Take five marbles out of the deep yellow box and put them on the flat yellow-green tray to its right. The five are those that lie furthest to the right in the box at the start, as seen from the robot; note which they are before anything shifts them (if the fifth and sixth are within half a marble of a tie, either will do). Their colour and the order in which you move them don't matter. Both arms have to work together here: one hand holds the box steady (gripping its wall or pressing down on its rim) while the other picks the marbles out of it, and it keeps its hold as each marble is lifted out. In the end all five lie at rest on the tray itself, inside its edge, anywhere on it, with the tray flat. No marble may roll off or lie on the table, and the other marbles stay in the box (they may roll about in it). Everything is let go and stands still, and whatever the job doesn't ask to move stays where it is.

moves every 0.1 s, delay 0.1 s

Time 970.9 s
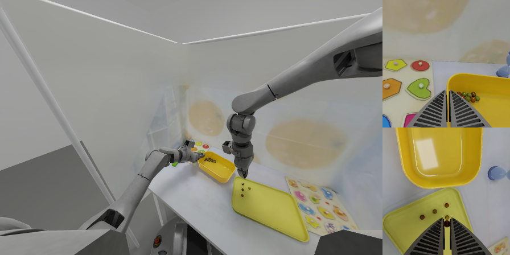C528 R573628347530595508568473568011e599497311 L524638403565548558572484433004e430598280 E500527

R503510492
R504511492499500500500
R504511492
R504511493499500500500
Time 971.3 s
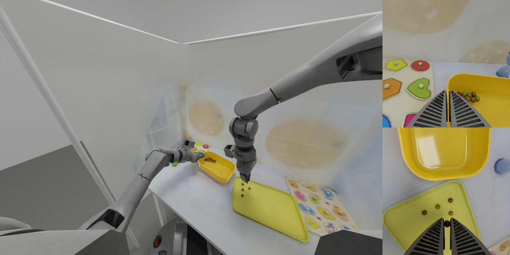C528 R575631343530595505569474568011e601498311 L524638403565548558572484433004e430598280 E500527

R504511492
R504511492500501500500
R503512494
R501513495499501501500
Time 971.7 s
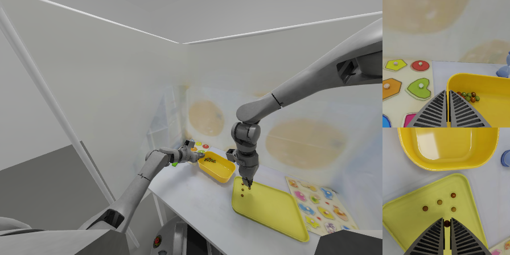C528 R577635339531595504569475568011e602500311 L524638403565548558572484433004e430598280 E500527

R501512496
R502511498
R501510498500500500500
R500509497
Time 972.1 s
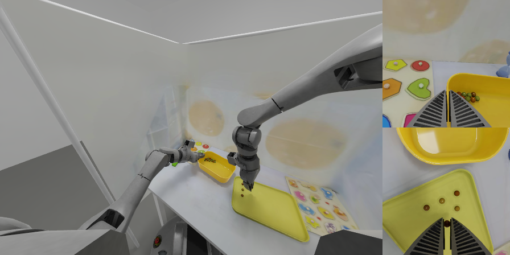C528 R578638338530595503570476567011e603502311 L524638403565548558572484433004e430598280 E500527

R500509498500500500500
R500508499
R501507500500500500500
R501506500
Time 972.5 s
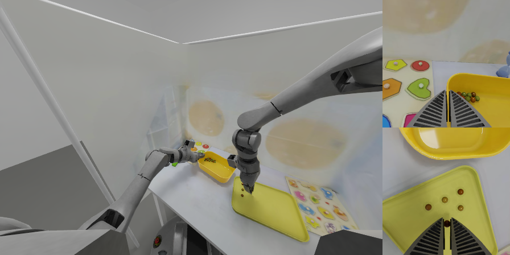C528 R579641336531595502570476567011e603504312 L524638403565548558572484433004e430598280 E500527

R500506501
R500506501500500500500
R501506500
R500505501
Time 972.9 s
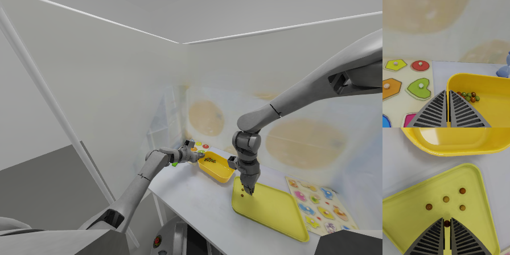C528 R579643335531595501570476567011e603505312 L524638403565548558572484433004e430598280 E500527

R499505502
R499506503
R499507503
R499507503
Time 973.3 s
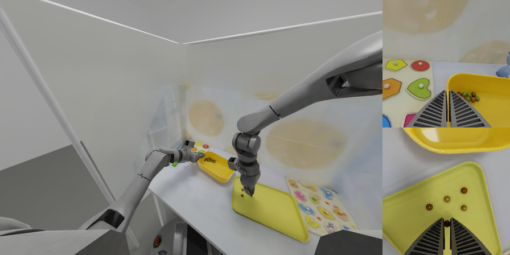C528 R579645335531595501570477567011e603506313 L524638403565548558572484433004e430598280 E500527

R499506503
R499506503
R499505503e502507501
R500503503e503506500
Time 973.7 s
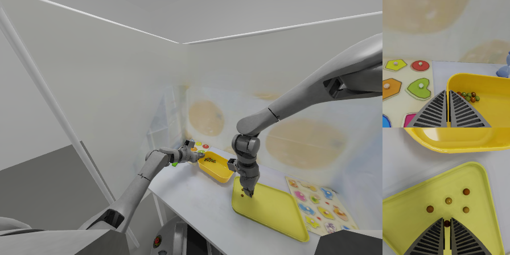C528 R579647335531595501570476567011e603507313 L524638403565548558572484433004e430598280 E500527

R499502503
R499501502
R499501502
R499501502
R499500502
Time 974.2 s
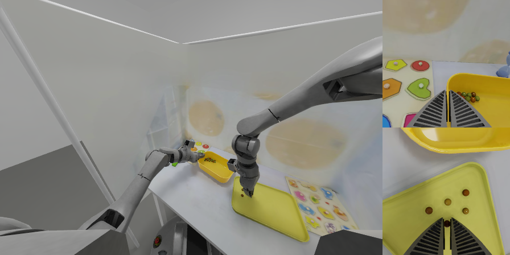C528 R579647335531595501570476567011e604508313 L524638403565548558572484433004e430598280 E500527

hold
hold
hold
R500500500500501500514 L500500500500500500518
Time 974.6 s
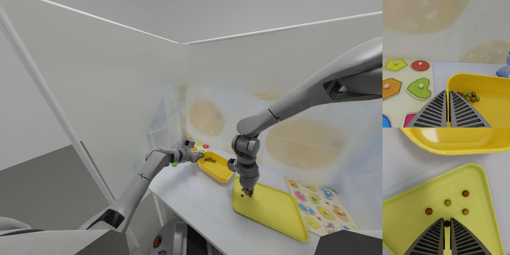C528 R579647335531595501570476567011e604508313 L524638403565548558572484433004e430598279 E500527

R500500500500501500508 L500500500500500500518
L500499500500500500511
hold
hold
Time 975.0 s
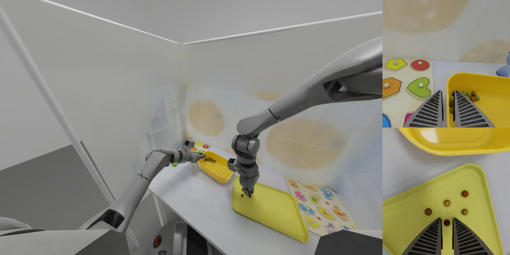C528 R579647336531595501570476567019e604508313 L524638402565549558572483433020e429598279 E500527

hold
hold
R502478498 L494477500
R504455496 L488455500
R507444497 L482445496
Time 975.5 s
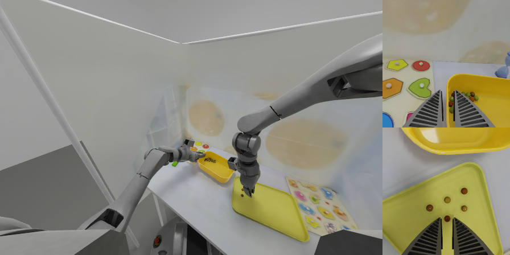C528 R579639334531595500571477567019e605504310 L521631402565549558573483433020e428597280 E500527

R507442498 L479447490
R504465499 L488469492
R502488501 L497489497
R501499498 L501498499
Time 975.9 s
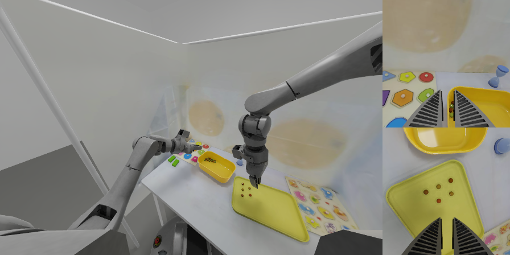C528 R581625334531595502571476567019e607494304 L515618399565549558573484433020e425596281 E500527

R501499497 L501498500
R501499498 L501498500
R501500498 L501498500
L500498500
hold
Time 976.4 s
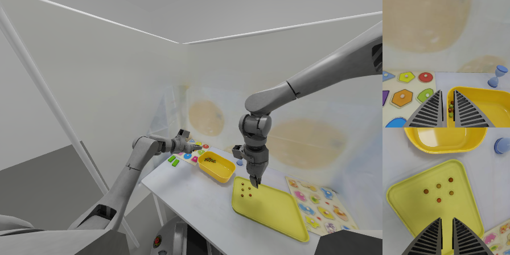C528 R581625334531595501571476567019e607494304 L516618399565549558572484433020e425596281 E500527

hold
hold
hold
hold
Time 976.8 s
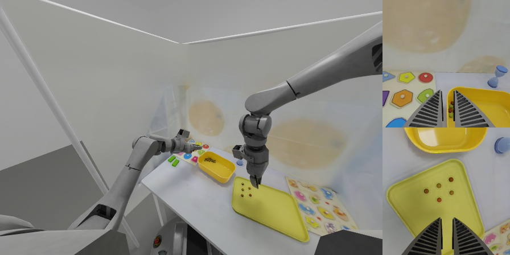C528 R581625334531595501571476567019e607494304 L516617399565549558572484433020e425596281 E500527

hold
hold
hold
hold
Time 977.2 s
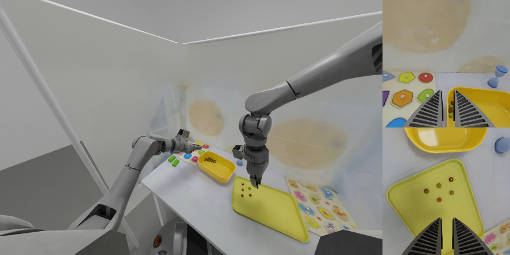C528 R581625334531595501571476567019e607494304 L516617399565549558572484433020e425596281 E500527

hold
hold
hold
hold
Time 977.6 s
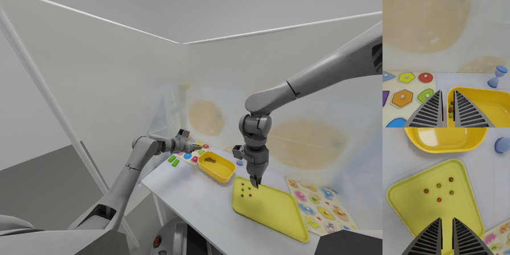C528 R581625334531595501571476567019e607494304 L516617399565549558572484433020e425596281 E500527

done
